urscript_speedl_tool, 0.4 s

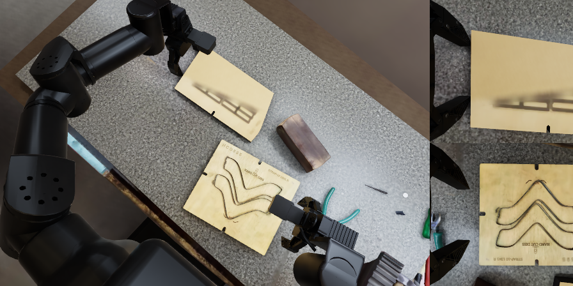R 229 895 -39, -8 100 4, 49 0 87, 103. L -90 935 495, 12 99 -7, -52 0 -86, 103. Camera 930, 0 98 22, 100 0 0

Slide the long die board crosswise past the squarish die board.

speedl(in_tool([-0.001, 0.000, 0.084, 0.00, 0.00, 0.00]), a=5) # right
rq_move(0) # right
speedl(in_tool([0.004, 0.019, -0.104, 0.00, 0.00, 0.00]), a=5) # left
rq_move(1) # left
